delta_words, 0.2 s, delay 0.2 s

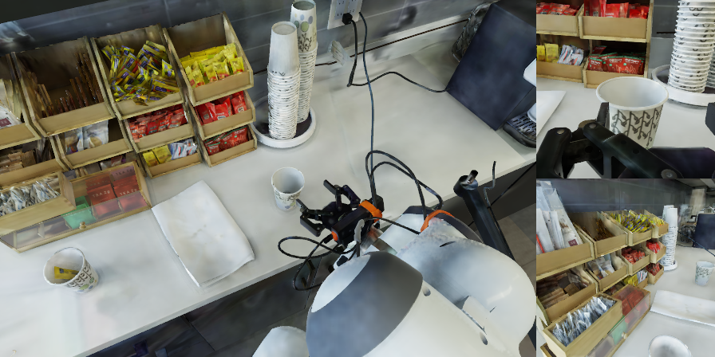R 103 735 464, -59 10 80, 80 -2 60, 88. Camera 860, 0 83 56, 100 1 0

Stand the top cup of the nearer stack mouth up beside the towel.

R left 8 near 17 tipnear 4 ccw 2 tipright 2 close 1
